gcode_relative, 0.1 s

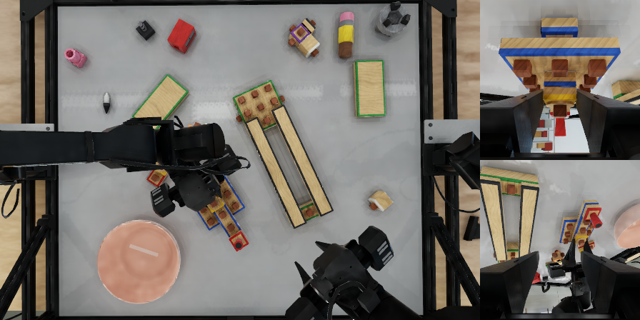R -165 -120 197, 27 44 -85, -63 76 19, 45. L -79 59 63, -60 -38 -70, 53 -85 1, 31. Camera -5 -6 716, 1 1 -100, -1 -100 -1

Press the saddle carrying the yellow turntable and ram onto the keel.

T1 G91 G1 X0.0 Y0.0 Z0.0 A0.0 B0.0 C0.0 S46.7
T2 G91 G1 X0.4 Y0.5 Z-1.6 A0.1 B-0.2 C0.2 S0.0
